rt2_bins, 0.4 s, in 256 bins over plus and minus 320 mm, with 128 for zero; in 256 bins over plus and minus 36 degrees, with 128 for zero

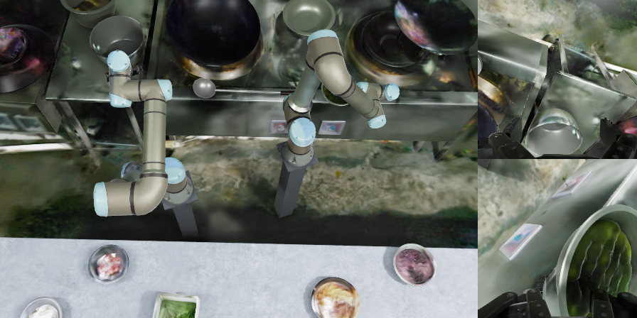R 187 -682 50, 53 18 -83, 74 38 55, 45. L 377 374 444, 50 2 -87, -1 100 2, 88. Camera -880 293 1920, 44 -15 -89, -32 -95 0

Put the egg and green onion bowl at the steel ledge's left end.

0 128 128 128 128 128 128 240 128 128 128 128 128 128 0
